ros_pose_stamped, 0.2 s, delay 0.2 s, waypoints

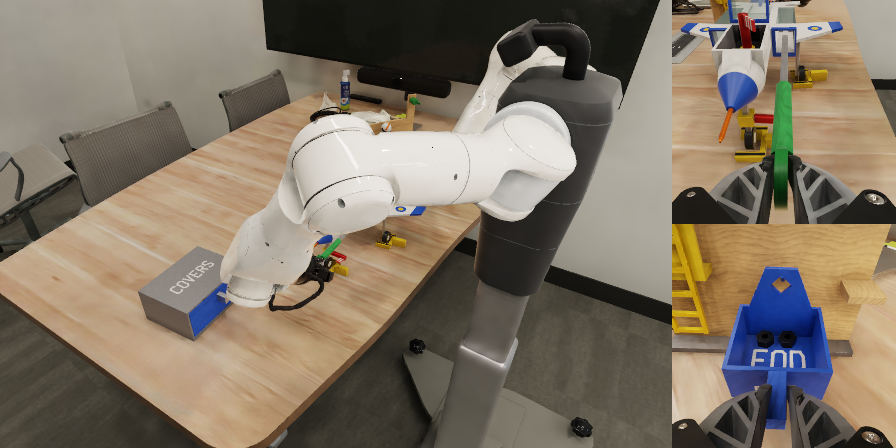R 388 -413 79, 70 -51 -50, -59 -81 0, 12. L 352 191 130, 2 -87 -50, -100 -1 -1, 7. Camera -65 823 744, 42 -71 -56, -86 -51 0
right_pose: {position: {x: 0.3875, y: -0.4133, z: 0.0791}, orientation: {x: 0.824, y: -0.265, z: 0.476, w: 0.155}}
right_gripper: {position: 0.0119}
left_pose: {position: {x: 0.3516, y: 0.1909, z: 0.1297}, orientation: {x: 0.616, y: -0.609, z: 0.358, w: 0.348}}
left_gripper: {position: 0.0068}

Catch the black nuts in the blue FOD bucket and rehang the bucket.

right_pose: {position: {x: 0.3894, y: -0.4162, z: 0.0765}, orientation: {x: 0.823, y: -0.264, z: 0.478, w: 0.157}}
right_gripper: {position: 0.0000}
left_pose: {position: {x: 0.3510, y: 0.1900, z: 0.1300}, orientation: {x: 0.615, y: -0.607, z: 0.358, w: 0.353}}
left_gripper: {position: 0.0000}
